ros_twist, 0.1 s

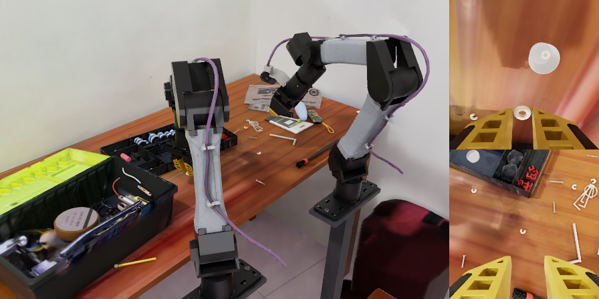R 281 -266 154, 55 17 -82, 31 -95 0, 26. L 321 31 63, 4 -4 -100, -96 -28 -3, 14. Camera -482 670 733, 62 -60 -51, -69 -72 0

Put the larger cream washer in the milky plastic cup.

right_twist: {linear: {x: 0.000, y: 0.000, z: 0.000}, angular: {x: 0.00, y: 0.00, z: 0.00}}
right_gripper: {position: 0.027}
left_twist: {linear: {x: 0.003, y: -0.127, z: -0.037}, angular: {x: 0.03, y: 0.08, z: -0.02}}
left_gripper: {position: 0.010}
